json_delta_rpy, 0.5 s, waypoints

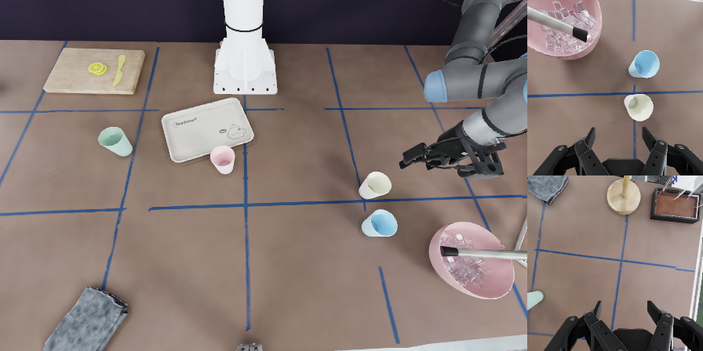R 502 -798 221, 1 -4 -100, 12 -99 4, 88. L 551 485 150, -1 -13 -99, -3 -99 13, 88. Camera 807 3 704, -40 7 -91, 6 100 5

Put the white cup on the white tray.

{"left": {"position": {"x": 8.9, "y": -42.4, "z": -29.7}, "rotation": {"roll": -0.7, "pitch": -0.5, "yaw": 0.6}}}
